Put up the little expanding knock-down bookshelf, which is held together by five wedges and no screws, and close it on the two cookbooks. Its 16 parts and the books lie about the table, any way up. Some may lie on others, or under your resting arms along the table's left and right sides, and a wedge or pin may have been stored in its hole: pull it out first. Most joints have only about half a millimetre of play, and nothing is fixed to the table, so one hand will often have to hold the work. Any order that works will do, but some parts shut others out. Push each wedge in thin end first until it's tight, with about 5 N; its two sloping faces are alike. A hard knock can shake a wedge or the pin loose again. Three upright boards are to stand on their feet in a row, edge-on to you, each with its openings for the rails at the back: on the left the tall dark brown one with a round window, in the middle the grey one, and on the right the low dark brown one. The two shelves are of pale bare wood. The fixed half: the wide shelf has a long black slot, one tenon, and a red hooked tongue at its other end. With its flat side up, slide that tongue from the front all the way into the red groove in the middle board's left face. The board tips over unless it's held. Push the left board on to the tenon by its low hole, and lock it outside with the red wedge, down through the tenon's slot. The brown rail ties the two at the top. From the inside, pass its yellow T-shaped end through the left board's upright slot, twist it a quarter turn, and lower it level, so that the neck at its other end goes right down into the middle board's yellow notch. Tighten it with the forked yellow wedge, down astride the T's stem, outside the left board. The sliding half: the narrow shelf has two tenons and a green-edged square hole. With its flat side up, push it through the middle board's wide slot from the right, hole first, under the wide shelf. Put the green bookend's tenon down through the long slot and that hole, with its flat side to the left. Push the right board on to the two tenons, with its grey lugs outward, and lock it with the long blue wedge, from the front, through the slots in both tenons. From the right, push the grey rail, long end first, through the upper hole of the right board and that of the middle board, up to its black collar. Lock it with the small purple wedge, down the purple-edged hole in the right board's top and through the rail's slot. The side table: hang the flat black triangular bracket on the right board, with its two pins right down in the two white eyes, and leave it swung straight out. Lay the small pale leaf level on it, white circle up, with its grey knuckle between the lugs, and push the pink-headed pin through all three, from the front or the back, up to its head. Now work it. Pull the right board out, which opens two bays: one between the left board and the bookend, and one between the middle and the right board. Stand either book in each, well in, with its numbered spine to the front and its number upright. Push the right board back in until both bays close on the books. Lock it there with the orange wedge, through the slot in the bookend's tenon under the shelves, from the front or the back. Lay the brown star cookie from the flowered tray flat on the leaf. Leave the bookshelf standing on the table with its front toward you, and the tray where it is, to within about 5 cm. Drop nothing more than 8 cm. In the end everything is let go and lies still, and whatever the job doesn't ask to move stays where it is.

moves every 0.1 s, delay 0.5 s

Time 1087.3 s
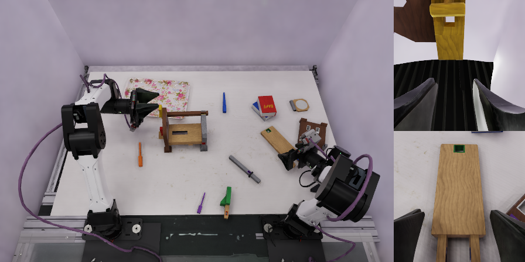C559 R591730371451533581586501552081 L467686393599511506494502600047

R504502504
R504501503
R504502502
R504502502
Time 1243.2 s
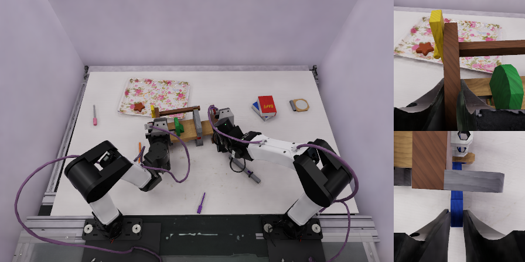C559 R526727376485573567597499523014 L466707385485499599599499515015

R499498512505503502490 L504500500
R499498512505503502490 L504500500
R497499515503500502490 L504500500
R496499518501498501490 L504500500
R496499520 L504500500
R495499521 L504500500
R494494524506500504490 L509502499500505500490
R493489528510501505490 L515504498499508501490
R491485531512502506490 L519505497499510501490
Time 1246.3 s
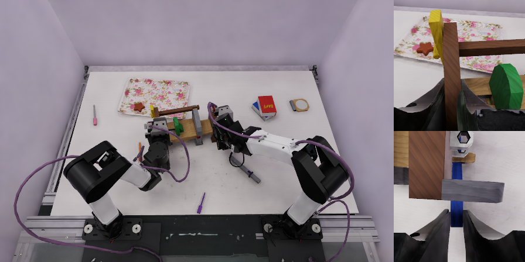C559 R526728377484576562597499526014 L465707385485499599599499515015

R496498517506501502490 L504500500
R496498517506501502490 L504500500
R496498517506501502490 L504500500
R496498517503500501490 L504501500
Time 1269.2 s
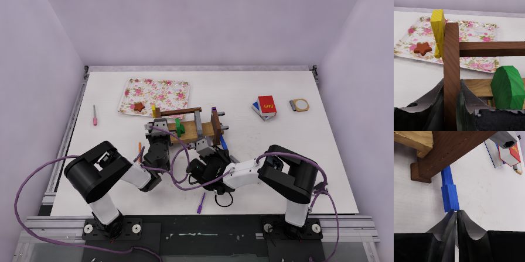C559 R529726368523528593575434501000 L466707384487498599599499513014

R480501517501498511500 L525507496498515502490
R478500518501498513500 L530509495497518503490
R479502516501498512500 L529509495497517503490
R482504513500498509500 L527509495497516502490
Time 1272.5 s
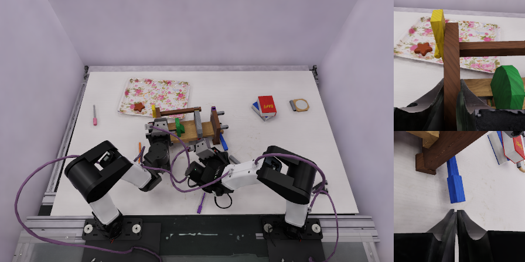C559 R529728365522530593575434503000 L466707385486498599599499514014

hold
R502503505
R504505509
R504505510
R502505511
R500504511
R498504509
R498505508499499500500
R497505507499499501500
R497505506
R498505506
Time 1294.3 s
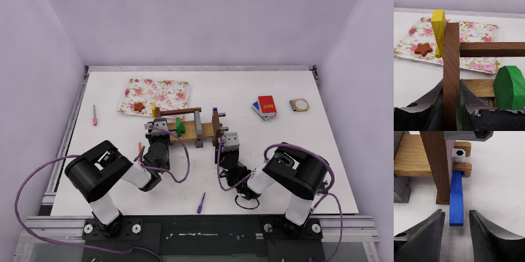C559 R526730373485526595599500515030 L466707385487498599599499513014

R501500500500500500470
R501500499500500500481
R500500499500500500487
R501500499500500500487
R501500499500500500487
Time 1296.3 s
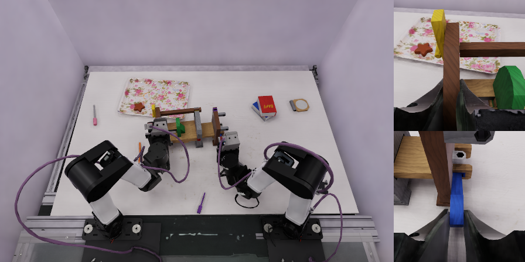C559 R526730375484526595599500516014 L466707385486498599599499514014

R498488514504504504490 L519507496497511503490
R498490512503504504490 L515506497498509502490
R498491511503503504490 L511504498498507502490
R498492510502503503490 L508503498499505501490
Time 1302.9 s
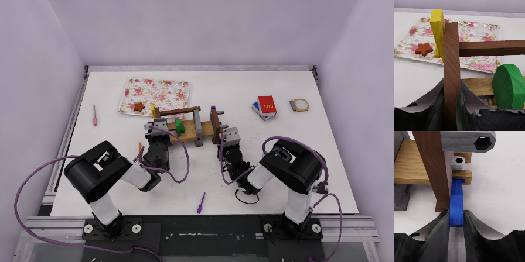C559 R526730379479524595598500522014 L466707385487498599599500513014

R500494506502500501490 L510504499499505501490
R499492507503501501490 L514505498498508501490
R499491509503500502490 L517506497498509502490
R500489511504499504490 L519507497498511502490
R499488512504500504490 L521508496497512502490
R499487512504501503490 L524509496497513503490
R499487511504501504490 L524509496497513502490
R499487511504500504490 L523509496497513502490
R499487511504500504490 L524509496497513502490
R499487511504501504490 L523509496497513502490
R499489510503500503490 L518507497498510502490
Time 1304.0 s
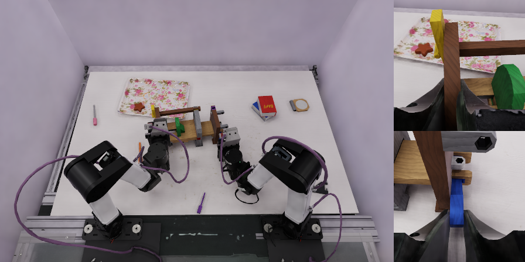C559 R526730379479524595598500522014 L466707385487498599599500513014

R499491508503500503490 L515506498498508501490
R499493507502500502490 L511504498499506501490
R499495506 L509503499499505501490
R499495506 L508503499499504501490
R499498504501500501490 L505502500499502500490
R499500502500500500490 L502501500500501500490
R500502500499499499490 L499500501500499500490
R500502500
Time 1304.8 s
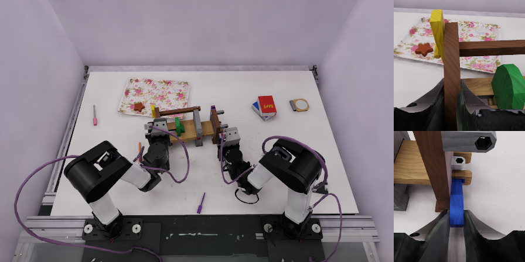C559 R526730379479524595598500522014 L466707385487498599599500513014

R500502500
R500502500
R500502500
R500502500
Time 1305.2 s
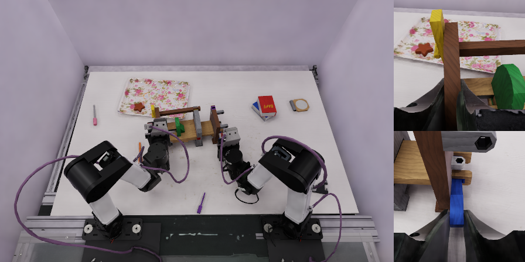C559 R526730379478524595597500522014 L466707385486498599599500514014

R500502500
R499502500
R500502500
R500502500
R500502500
R500502500
R500502500
R500502500
R501503500499500499525
R502504499498501499525
R505503494498501498523
R505500486498501498500
R506491477
R507483468
R508473459501500502500
R508470456502500503500
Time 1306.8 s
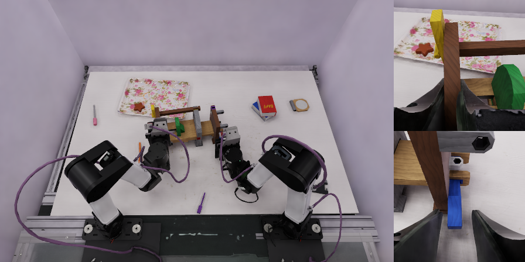C559 R527731380479525595598499521037 L466707385486498599599500514014

R509482466
R510496478
R511510488497503499500
R511514490497502499500
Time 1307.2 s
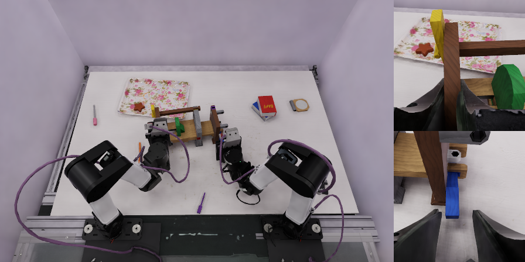C559 R528729376480527594598497522038 L466707385486498599599500514014

R509511491497502500500
R508510491
R506506493
R503501496
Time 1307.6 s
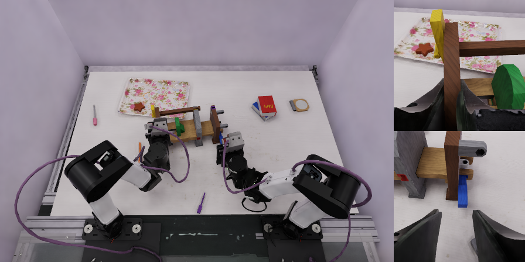C559 R527719368477522595597499524038 L466707385486498599599500514014

R500498498
R498496499
R498496499
R499496500
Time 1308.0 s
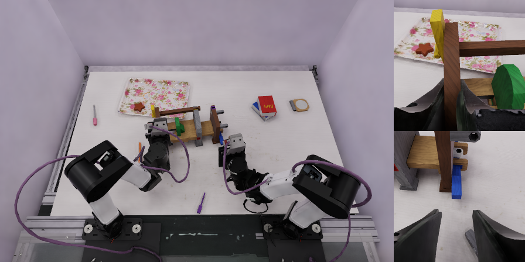C559 R530723367479526594598498522038 L466707385486498599599500514014

R499498501
R499499501
hold
hold
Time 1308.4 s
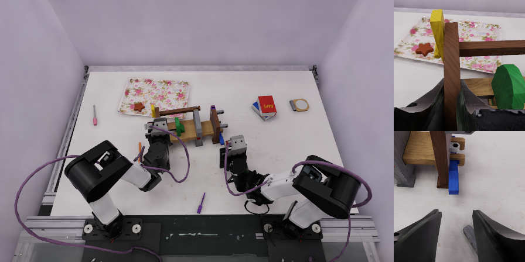C559 R530723366480526594598499521038 L466707385486498599599500514014

L506500499500505500490
L512501498500510500490
L518502497500515500490
L523502497499519500490
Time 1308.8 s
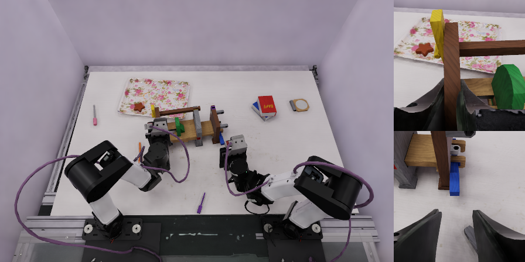C559 R530722366480525595598499521038 L466707385486498599599500514014

L523503496499519500490
L521503494499519500490
L517504493499519500490
L514504493499516499490
L511504493499513499490
L506503494500508500490
L502502495500505500490
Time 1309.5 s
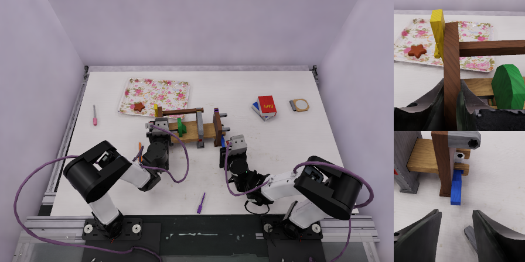C559 R530722366480525595598499521038 L469707385495498600600500505014

L499501496500503500490
L496501497500502500490
L493500498501500500490
L493500497
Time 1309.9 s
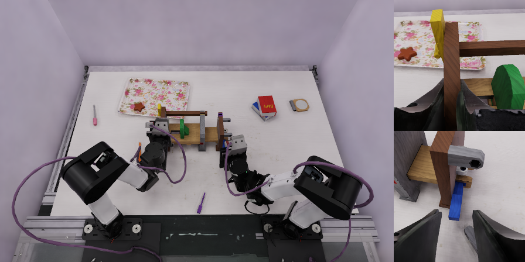C559 R530723366480525595598499521038 L470707385502498600600500498014

L495500497
L495500497
L495500497
L495500497
L495500497
L495500497
L495500497
L495500498
L495500499
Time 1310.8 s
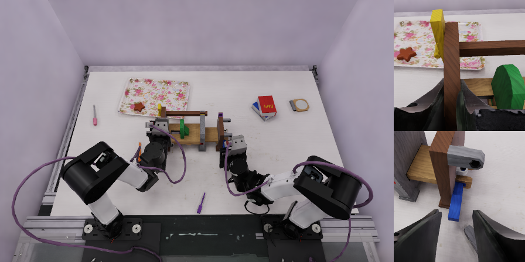C559 R530723366480526595598499521038 L470707385503498600600500497014

L495500500
L496500500
L496501500
L496501501
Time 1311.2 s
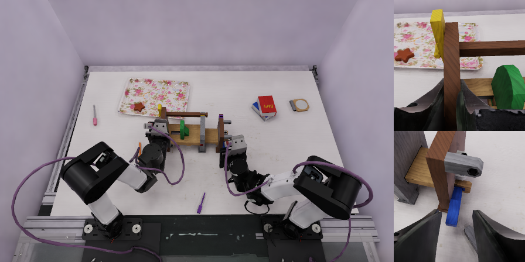C559 R530723366480526595598499521038 L470707385505497600600499495014

L496500501
L496500501
L496500501
L497500501
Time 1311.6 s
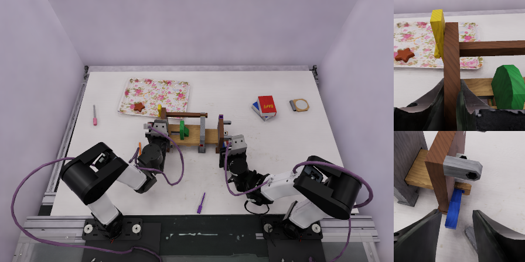C559 R530722366480525595598499521038 L470707384506497600600499494014

L497500501
L497500501
L497500501
L498500500
L498500500
L498500500
L498500501
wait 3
R505503492496499493512
R510505485491499486512
R510501480487496484508
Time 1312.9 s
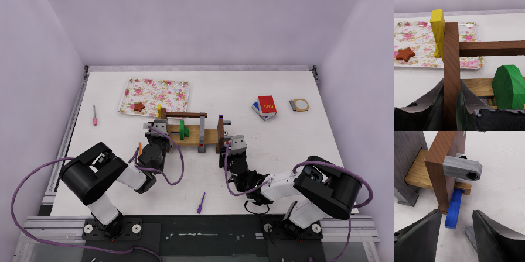C559 R530722366480525595598499521038 L470707384505498600600499495014

R509497478486493484500
R511501479485491486500
R513509478483488486500
R517515478482487486500
R518514480482487488500
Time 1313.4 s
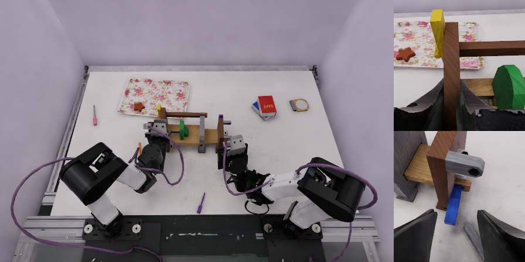C559 R530721364479530593597495523049 L470707384505498600600499495014

R520512481482487490500
R520512480482486491500
R522513478482485491500
R523514476482485492500
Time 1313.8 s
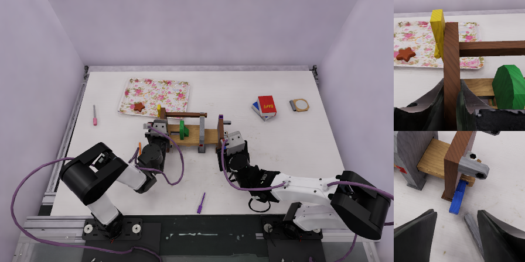C559 R530718360472541587593491534049 L470707384505498600600499495014

R525514474482484493500
R526514472482483493500
R529512469482482494500
R530511466482481495500
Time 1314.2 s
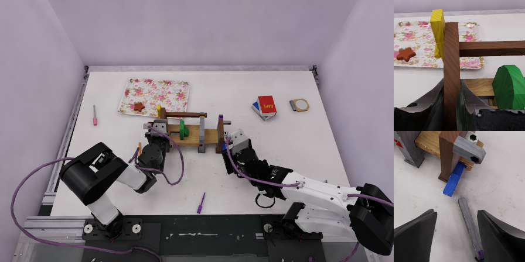C559 R535718357467552579589490544049 L470707384505498600600499495014

R532510462484481497500
R533509459485481498500
R531508457487483500500
R527508456488484500500
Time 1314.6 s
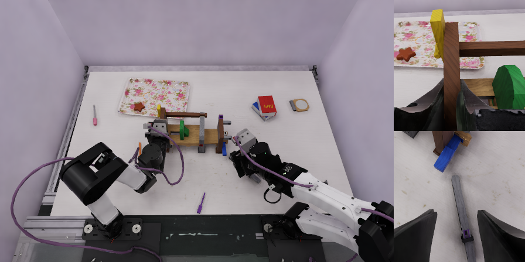C559 R542720353462564567583493555049 L470707384505498600600499495014

R517507462490486501500
R513505467493490501500
R511503473496494502500
R512501477498498502500
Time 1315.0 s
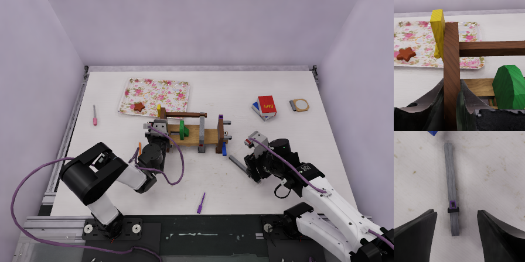C559 R554720347457572555577497564049 L470707384504498600600499495014

R510502480498499502500
R503508482496497502500
R497513484495497502500
R493516486496497502500
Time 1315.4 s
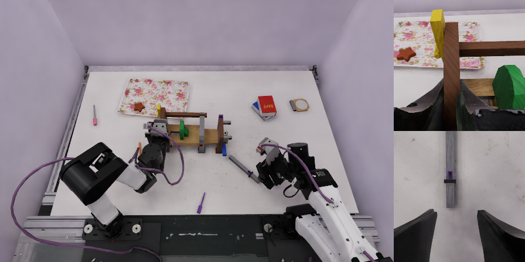C559 R562721341454574549572499569049 L470707384504498600600499496014

R493518486496498502500
R493522487495499502500
R495520490495500501500
R497516492496501501500
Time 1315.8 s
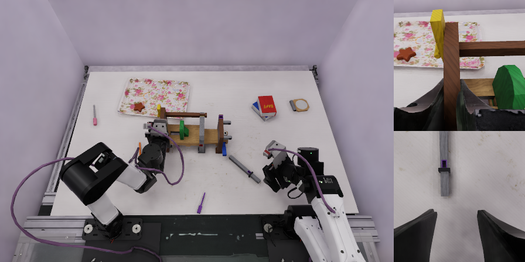C559 R566719339455572553573496568049 L470707384504498600600499496014

R499513493496502501500
R501512494496503501500
R501512493495503501500
R501513493495503501500
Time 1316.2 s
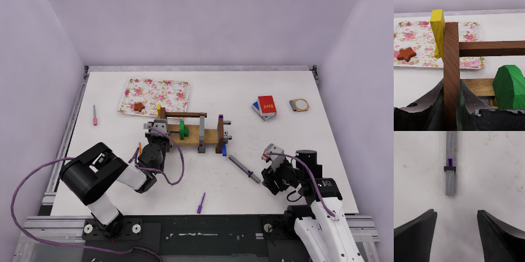C559 R564721337453572551571496571049 L470707384504498600600500496014

R501511493495503501500
R501507495497502501500
R500503498
R500501498
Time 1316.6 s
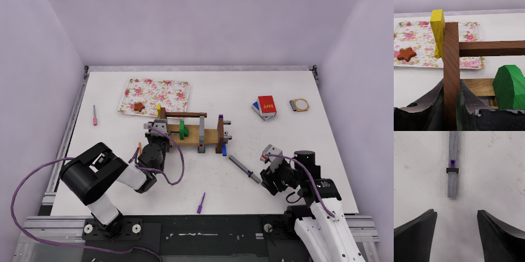C559 R564722337452571551570495571049 L470707384504498600600500496014

hold
hold
hold
R496506508502501500479
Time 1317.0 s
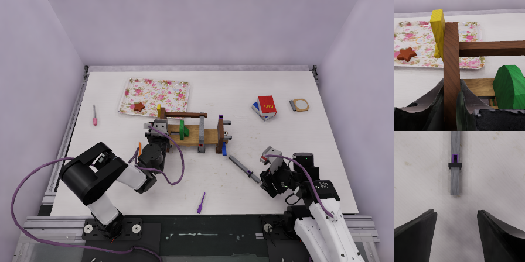C559 R564725335453573550571499570049 L470707384504498600600500496014

R493510516504503501479
R492511520505504501485
R493511518503503501500
R495509516503502500500
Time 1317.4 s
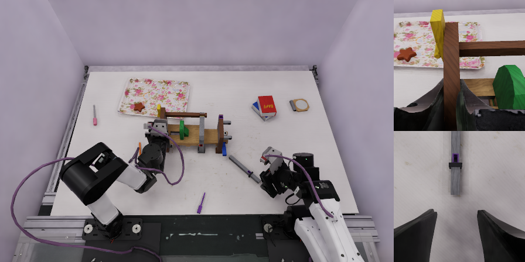C559 R564725335453573550572499570049 L470707384504498600600500496014

R495509512502501500500
R495509508
R497504507
R498504507502501500500
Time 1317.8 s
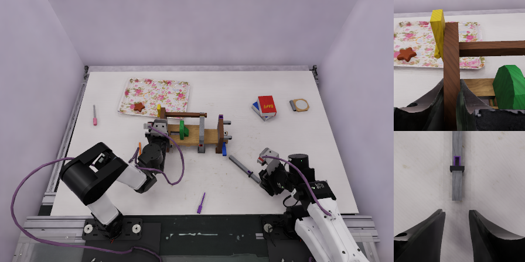C559 R562729337453572550572499569029 L470707384504498600600500496014

R498504507501500500500
R497507506
R497508504499499499500
R497506504
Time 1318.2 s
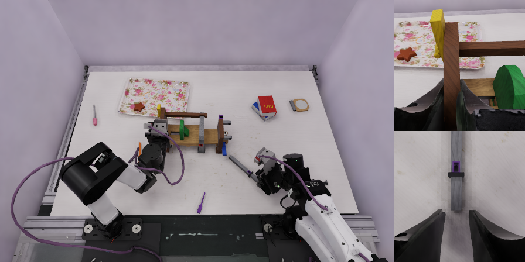C559 R560733338453573550572500569029 L470707384504498600600500496014

R498502505
R499500506
R499499505
R499500504
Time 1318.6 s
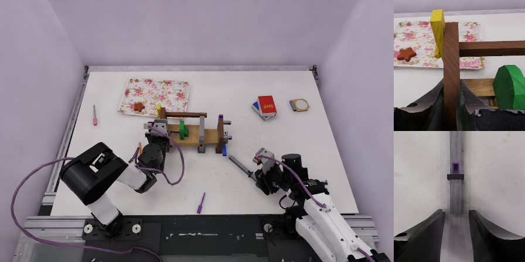C559 R560735339453573549572500569029 L470707384504498600600500496014

R499500503
R500500502
hold
hold
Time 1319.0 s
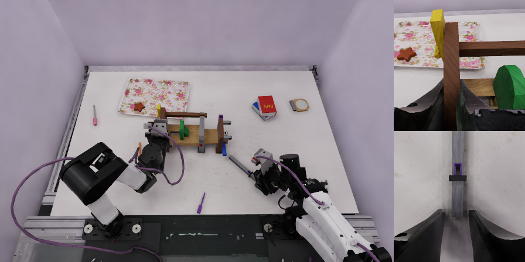C559 R559736339453574548572501570029 L470707384504498600600500496014

R500500500500500500471
R500500500500500500471
R500500500500500500482
R500500500500500500488
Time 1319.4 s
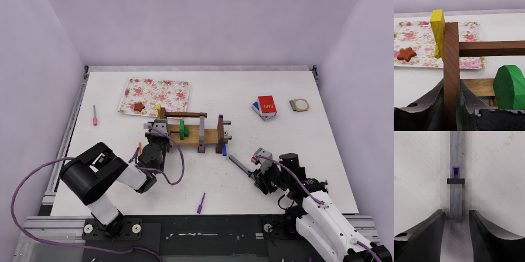C559 R559736340453573549572500569029 L470707384504498600600500496014

R500500500500500500488
R500500500500500500488
hold
hold
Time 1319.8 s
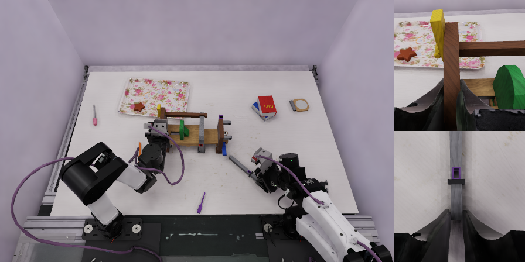C559 R559735340453573549572499569013 L470707384504498600600500496014

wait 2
R502491494497500499490
R504482488494499498490
R504469489495500498490
R503458493497500498490
R507459498498503498490
R513466498496506497490
R521471497492511495490
R527473497489514494490
R528466500489513494490
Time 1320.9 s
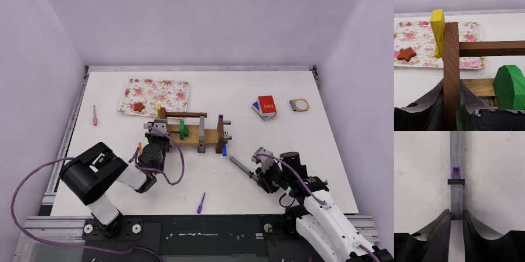C559 R560731338454575547572501569012 L470707384504498600600500496014

R526460501489511494490
R521455503491506495490
R517453504493501495490
R513454505495496495490
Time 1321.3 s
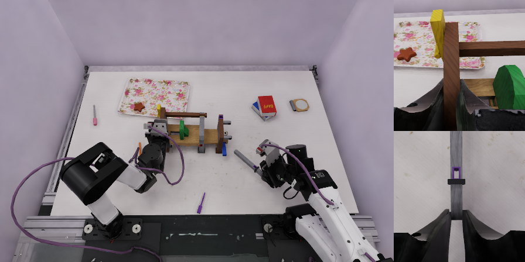C559 R563721339458577548576501565012 L470707384504498600600500496014

R511455506496493495490
R508455510498488495490
R506456513499486496490
R503458516501482497490
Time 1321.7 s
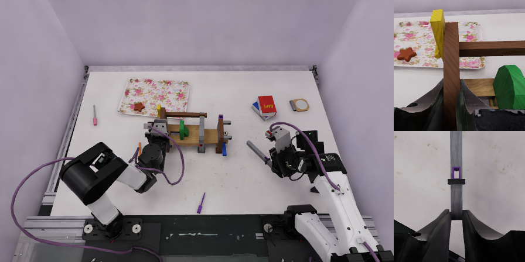C559 R569710343468583546584503554012 L470707384504498600600500496014

R500460518502480498490
R498465520502478499490
R496467521504477499490
R496473523504475500490
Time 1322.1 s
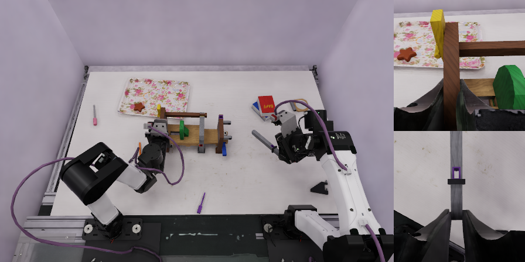C559 R573697348470586543582500557012 L470707384504498600600500496014

R495478523504474501490
R496482526505474502490
R496486528505473503490
R497493529506472504490
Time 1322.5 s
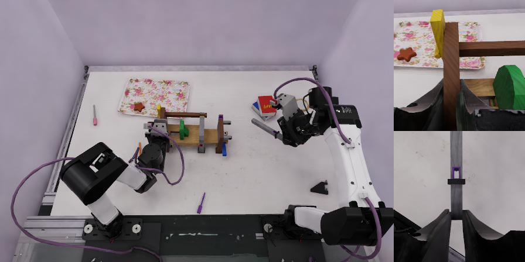C559 R574686359468587538572496570012 L470707384504498600600500496014

R498498531506471506490
R501507529506471508490
R502512528506472510490
R501511521506476510490
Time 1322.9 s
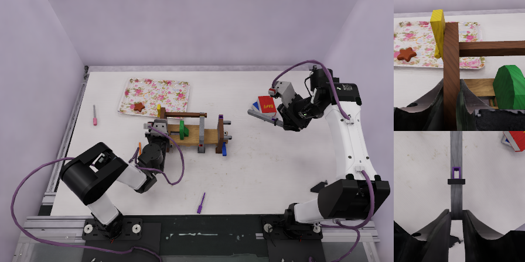C559 R575683369463586534558493581012 L470707384504498600600500496014

R501514517505479511490
R501516514505481513490
R503520515504482514490
R501512510503486512490
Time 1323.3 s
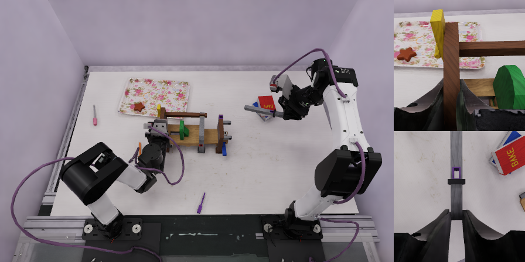C559 R577687381454585527539492592012 L470707384504498600600500496014

R496515506502488512490
R492516502501489512490
R490522502499490513490
R492520500498492512490
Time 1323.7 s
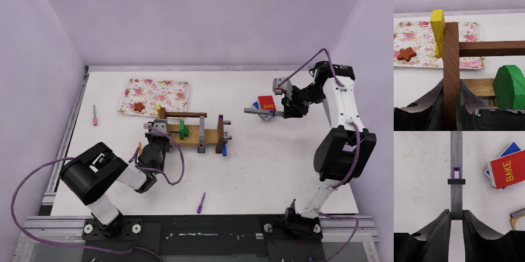C559 R580697388445581519523493597012 L470707384504498600600500496014

R481517500497493510490
R470507500498494509490
R465501500499495508490
R462499497498496508490
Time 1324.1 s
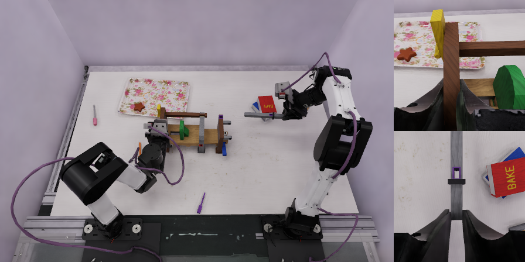C559 R582706392438578513513494599012 L470707384504498600600500496014

R465498493496498508490
R471495492495500508490
R478492492496501507490
R480490492496502507490
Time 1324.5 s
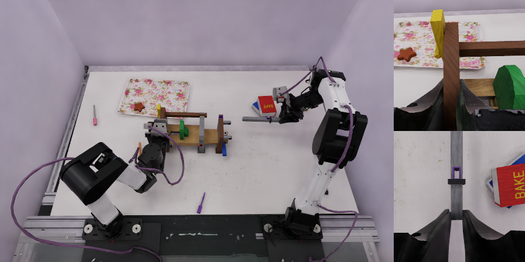C559 R580713394436576508508496600012 L470707384504498600600500496014

R481490491497501507490
R480489491497501507490
R479487491498500507490
R479486491498500507490
